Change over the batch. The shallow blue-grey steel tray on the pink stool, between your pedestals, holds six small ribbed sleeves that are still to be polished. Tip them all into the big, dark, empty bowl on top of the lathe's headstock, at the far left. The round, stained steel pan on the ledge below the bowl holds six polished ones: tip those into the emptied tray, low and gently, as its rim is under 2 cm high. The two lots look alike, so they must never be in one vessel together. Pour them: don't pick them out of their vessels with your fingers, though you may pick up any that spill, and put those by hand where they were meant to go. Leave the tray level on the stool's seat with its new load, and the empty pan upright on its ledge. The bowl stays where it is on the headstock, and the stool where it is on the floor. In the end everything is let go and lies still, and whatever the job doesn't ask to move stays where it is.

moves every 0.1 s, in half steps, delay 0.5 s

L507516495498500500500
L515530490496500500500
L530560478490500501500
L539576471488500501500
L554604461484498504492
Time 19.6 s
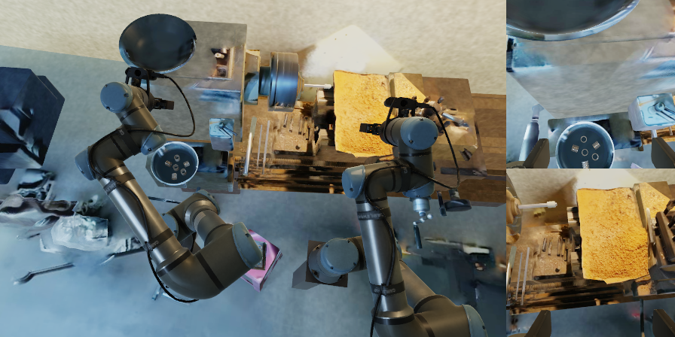C568 R601752387506586550599501486088 L421755413506586550599501486088

L559616458484498504492
L563626456482498504489
L561626456482500504500
L563626454484500504493
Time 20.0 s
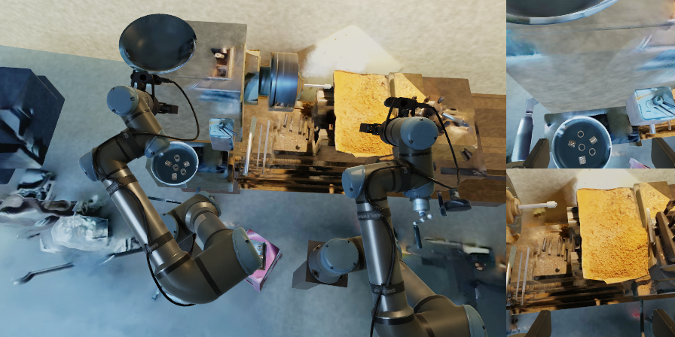C568 R601752387506586550599501486088 L425764410506589546599501486088

L563626454484500504500
L561628454486498504493
L561628454486498504500
L561628454486498504493
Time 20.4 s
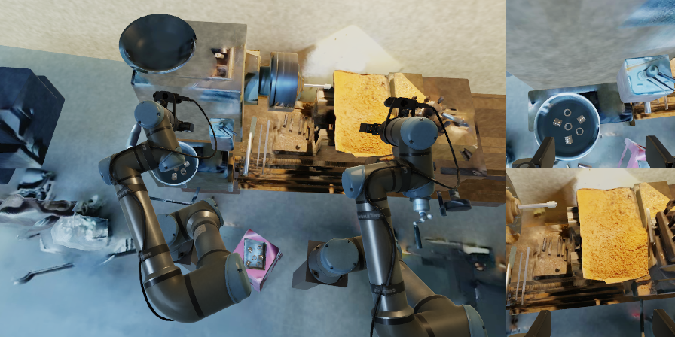C568 R601752387506586550599501486088 L434783403504593537599501487078

L561628454486498504500
L559628454489498505493
L559628452491498505500
L559628452493498505493
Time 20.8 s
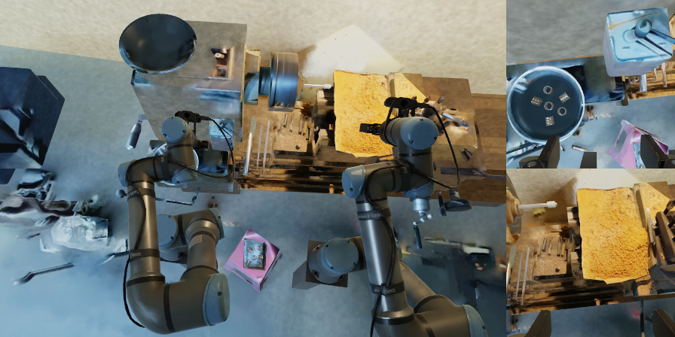C568 R601752387506586550599501486088 L447809393501596527599503487069

L559630452490498503500
L559630452492498503494
L556628451492498503500
L556630449495498505494
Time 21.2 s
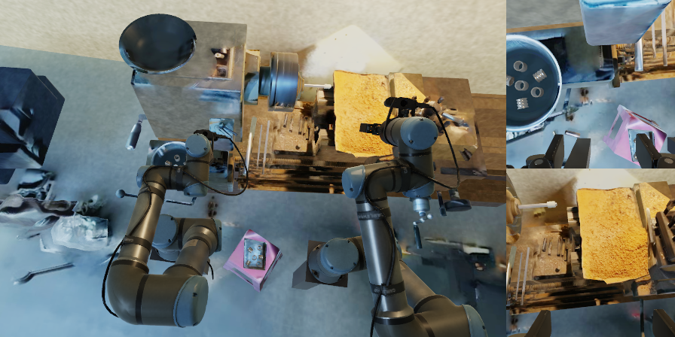C568 R601752387506586550599501486088 L457830386498598521599504488064

L554630449493500505500
L554630449494500503493
L552628449494498501500
L550630447496498500493
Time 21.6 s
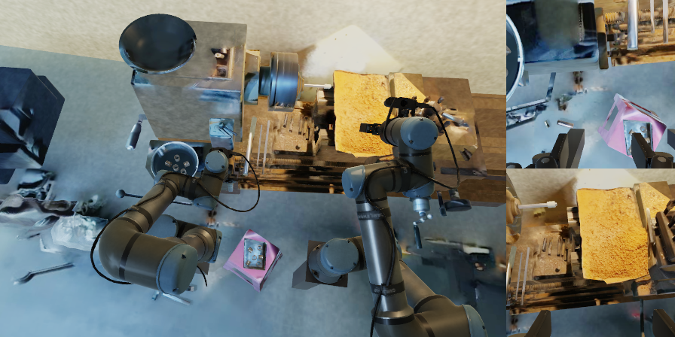C568 R601752387506586550599501486088 L469856376495599515599506489056

L550630447
L550630445496500500494
L550630445
L549630443496498499493
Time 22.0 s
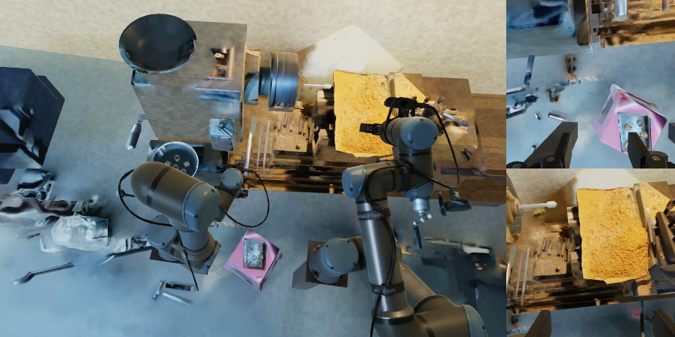C568 R601752387506586550599501486088 L477877368494599512599508489051

L549630443
L547630442496498499493
L547630442
L547630442496500497493
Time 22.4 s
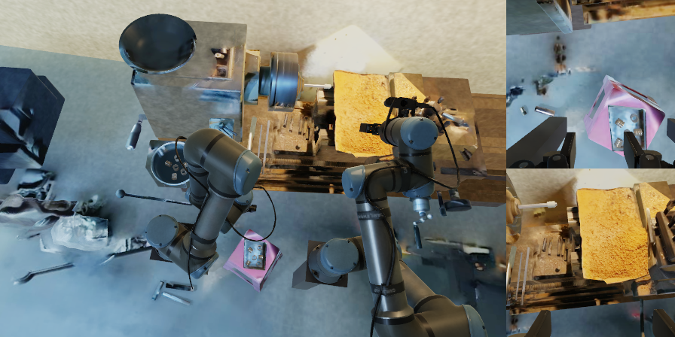C568 R601752387506586550599501486088 L486900359493599510599508489044

L547630440496500497500
L545630438493498495493
L545628438496498497500
L545628438496498497493
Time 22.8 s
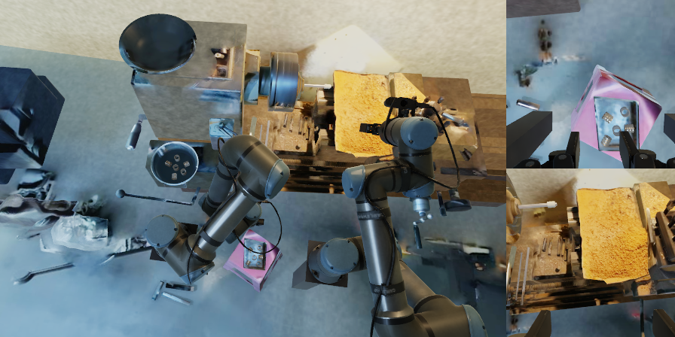C568 R601752387506586550599501486088 L495924348494600508599507490037

L547628438496500497500
L539616441494500497494
L534602447496500497500
L524574463
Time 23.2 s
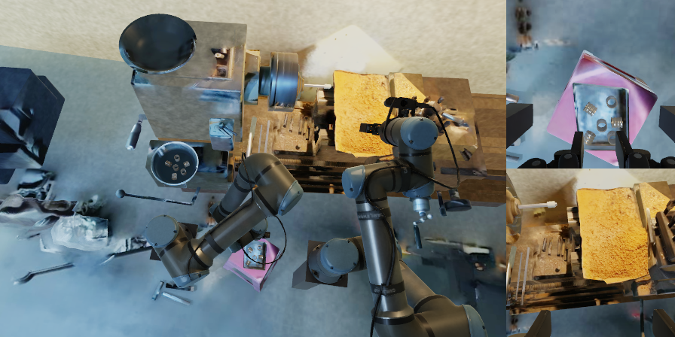C568 R601752387506586550599501486088 L504947337496600504599505491030

L519556471498500496500
L508526487
L503512494
hold
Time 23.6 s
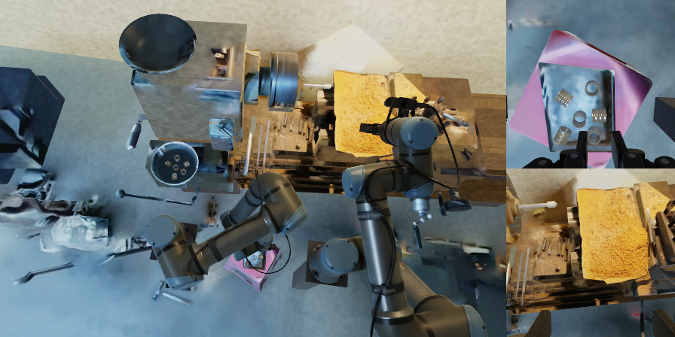C568 R601752387506586550599501486088 L511969326498600501600502491023

hold
L505514507
L508530515500498500500
L515556526
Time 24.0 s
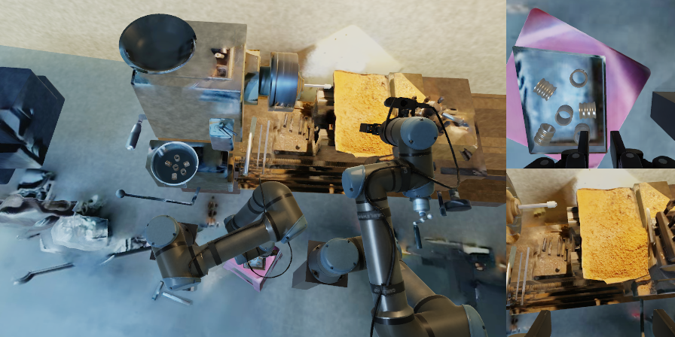C568 R601752387506586550599501486088 L514978322500600500600500491022

L516572532
L516576528500498502500
L511568521
L505554509
L500544504
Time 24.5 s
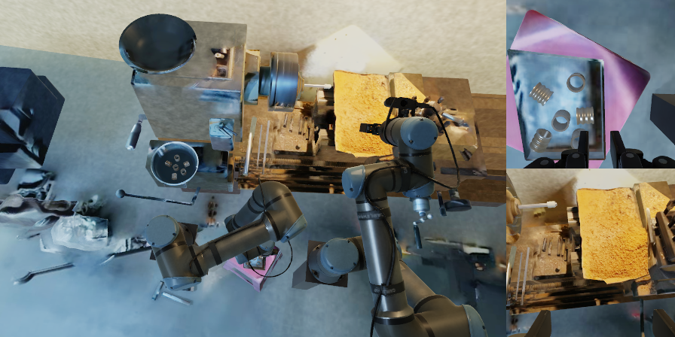C568 R601752387506586550599501486088 L515981324500600500600500491022

L498534500
L500528500
L500524500
L500524500
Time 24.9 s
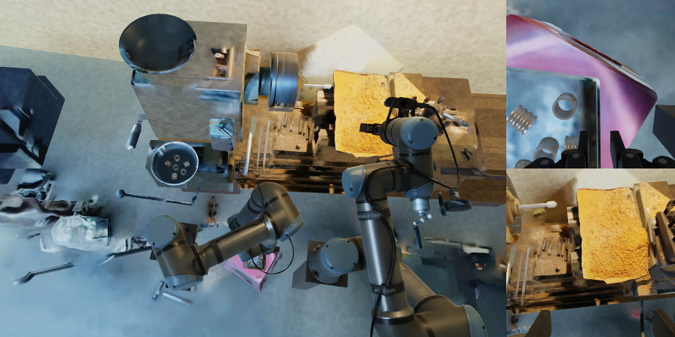C568 R601752387506586550599501486088 L518994328499600500600501492022

L500522500
L500522500
L500512500500500500478
L498506500500500500478
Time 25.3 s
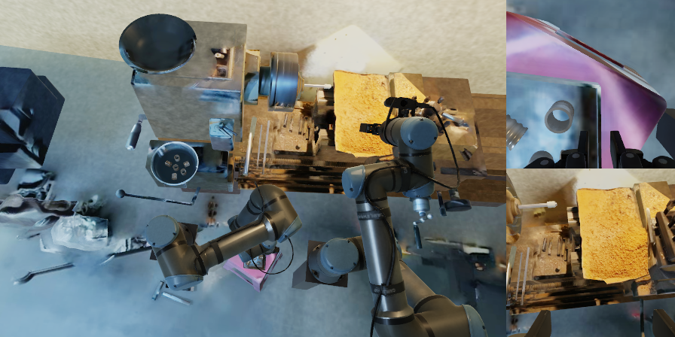C568 R601752387506586550599501486088 L518999328499600500600501492022

L500500500500500500479
L500500500500500500495
hold
hold
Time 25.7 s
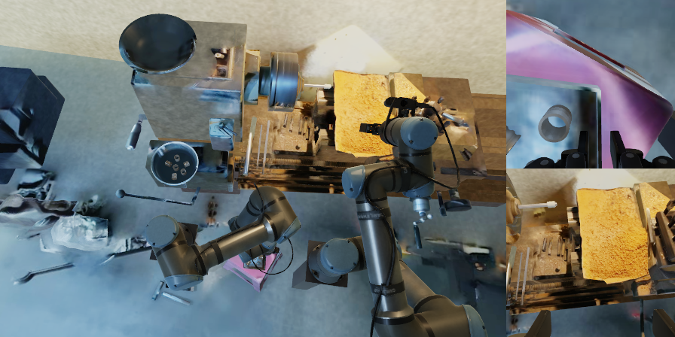C568 R601752387506586550599501486088 L518999328499600500600501492022

hold
hold
hold
hold
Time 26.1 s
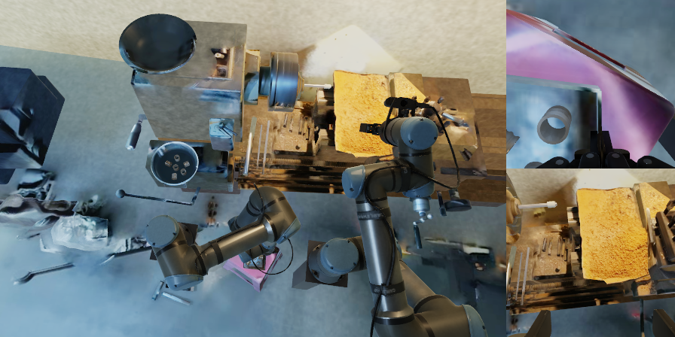C568 R601752387506586550599501486088 L518999328499600500600501492004

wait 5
L500490500
L500478500
L500462500500500504497
L504452501
L504454501500500504496
L502462502
L504478503
L502490502
L504496503
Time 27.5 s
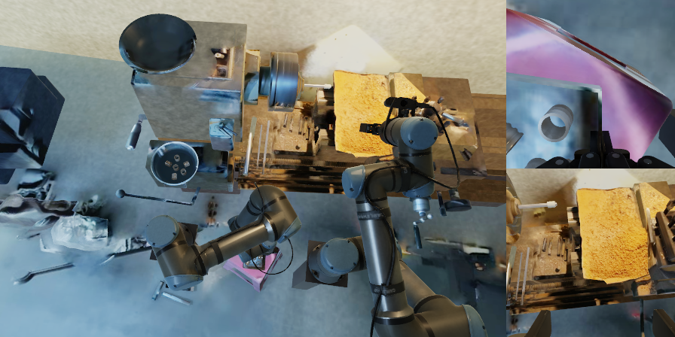C568 R601752387506586550599501486088 L518999328498600500600502492004

L504498501
L504498501
L504498501
L502498504
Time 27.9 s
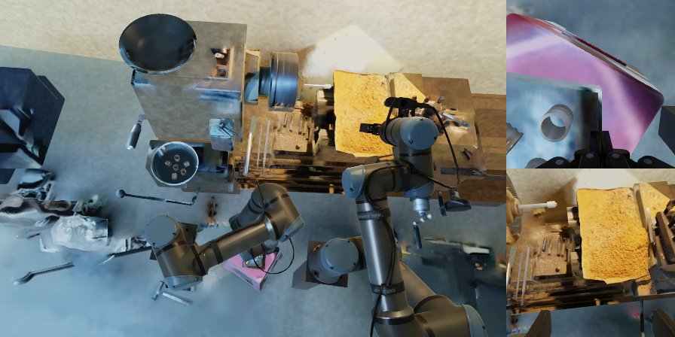C568 R601752387506586550599501486088 L517995328496600500600504492004

L502498504
L502482504
L500466504500498502496
L491436511500494502497
L484418518500492500496
L472392532500486498496
L467378540500482498497
L456366548500478500496
L452364550500478500496
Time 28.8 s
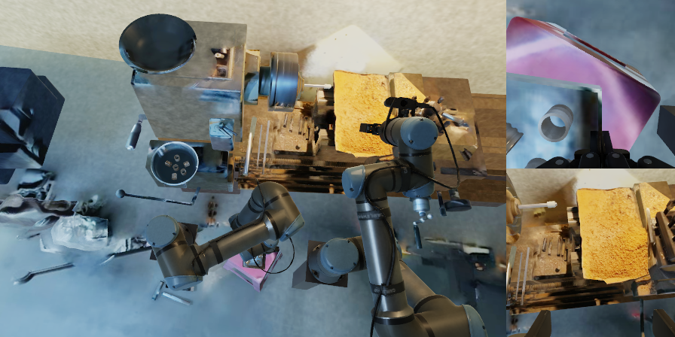C568 R601752387506586550599501486088 L517991329496600500600504493004

L448364555502476500496
L449366557502476500496
L446366555502476500496
L446366555500476500497
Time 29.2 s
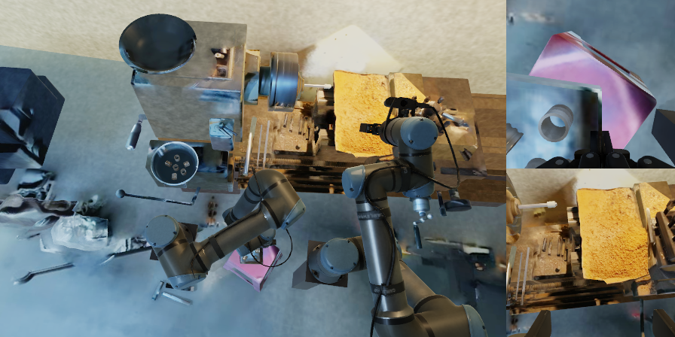C568 R601752387506586550599501486088 L512972334496600499600504502004

L444366555500474500496
L446368555500474500496
L444368553500476498496
L444366553500476498496
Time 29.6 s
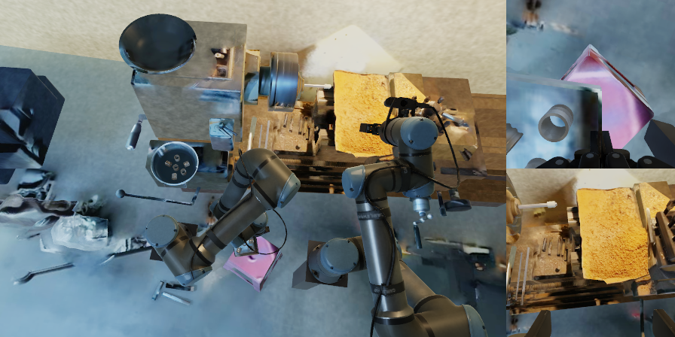C568 R601752387506586550599501486088 L502947343496600499598504517004

L444366553500476500496
L446366555500476500496
L444368555500476500496
L444366555502476500496
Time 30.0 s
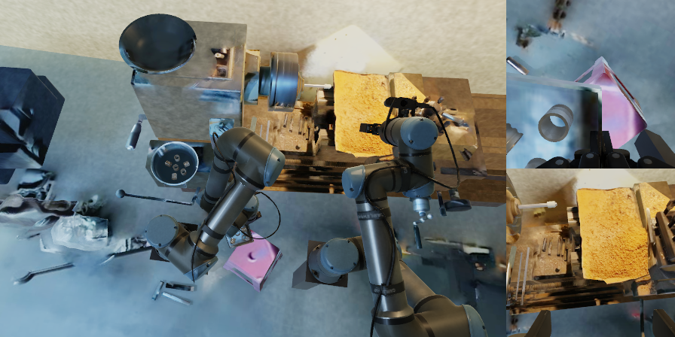C568 R601752387506586550599501486088 L492923353496600499594504532004

L446368553502474500496
L444366553502476500496
L444368553500476498496
L445366557500476500496
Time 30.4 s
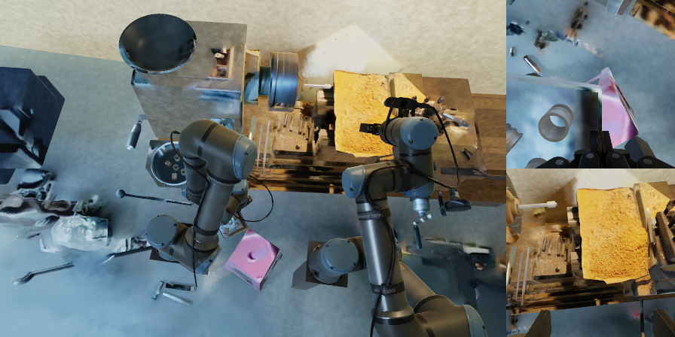C568 R601752387506586550599501486088 L482899363496600498589504546004

L445368557500474500496
L443366558502474500496
L443368558502476500496
L445366557502476500496
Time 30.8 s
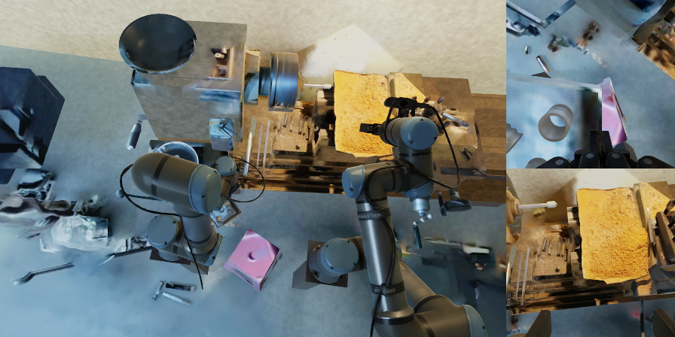C568 R601752387506586550599501486088 L471872373497600497579504561004

L445368557500476500496
L442366556502474500496
L443368558502474500496
L442368556502474500496
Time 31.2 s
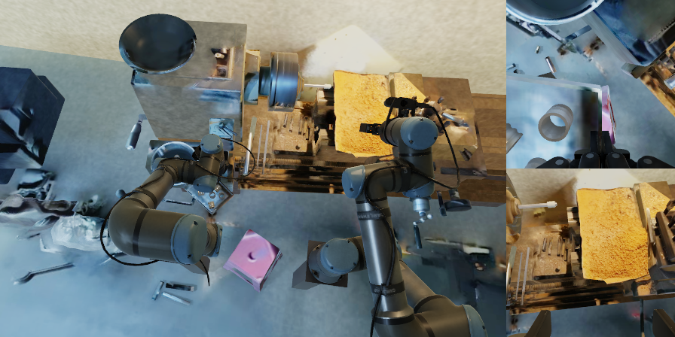C568 R601752387506586550599501486088 L462851382497600497570504572004

L443368558500474500496
L441368558500474500496
L441370560500474500496
L441370558500474500496
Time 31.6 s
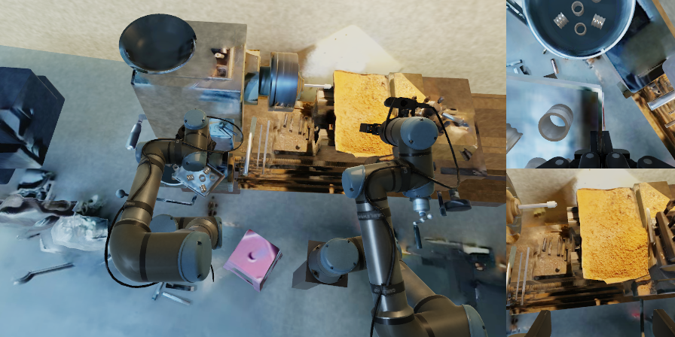C568 R601752387506586550599501486088 L452827392498600497558504581004

L443370558500474500496
L443370558500474500496
L441372562500474500496
L441372562502474500496
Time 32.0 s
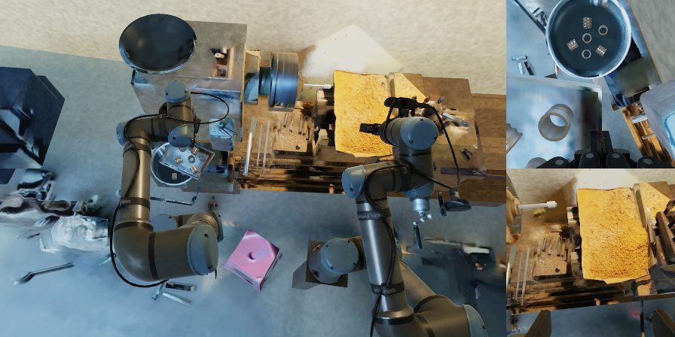C568 R601752387506586550599501486088 L440801404498600496542504591004

L442374566502474500496
L442376568502474500496
L446384581504476500496
L449390589506478499496
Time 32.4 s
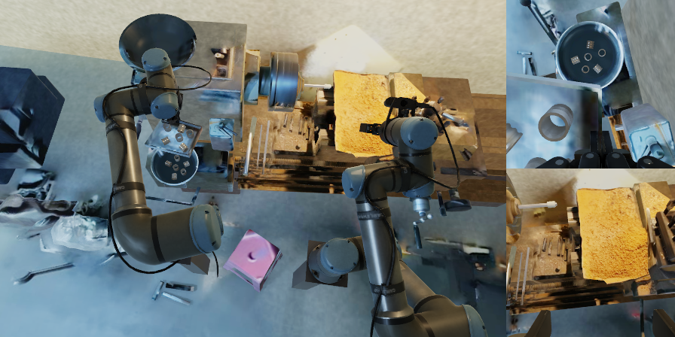C568 R601752387506586550599501486088 L431780413499600496528504596004

L461410608510482499496
L466426617512486499496
L480452630516492498496
L486466633518494500496
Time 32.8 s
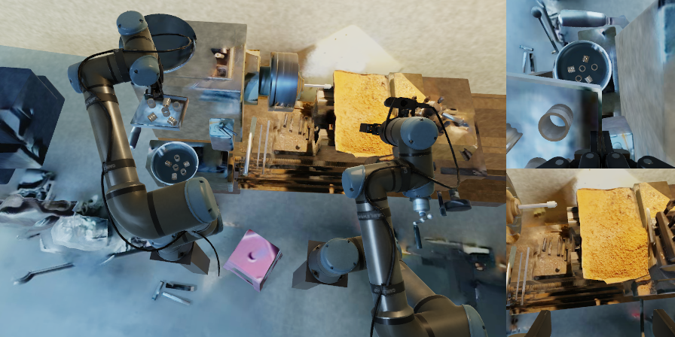C568 R601752387506586550599501486088 L420757425499600497513503599004

L495480634522496499496
L498484629526498501496
L499488623532500500496
L501486621538500501496
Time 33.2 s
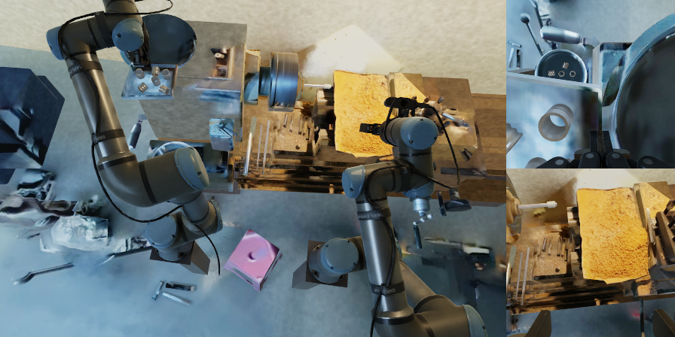C568 R601752387506586550599501486088 L412740447500600504501496600004

L499484605548500500496
L502484593554500499496
L500482561560500498497
L500476544563500500496
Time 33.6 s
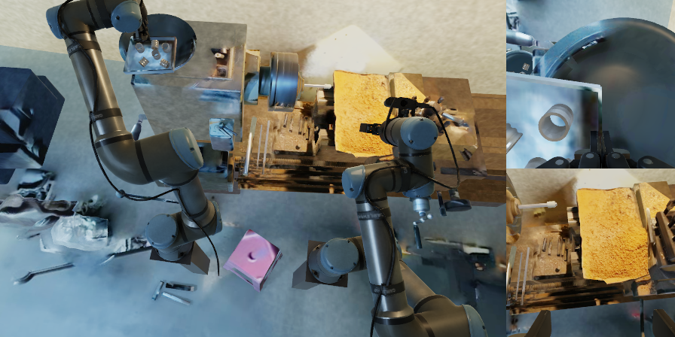C568 R601752387506586550599501486088 L412737468500599517500483599004

L500478516563500500496
L501478506563500500496
L500480488561500500496
L499482480563500500496
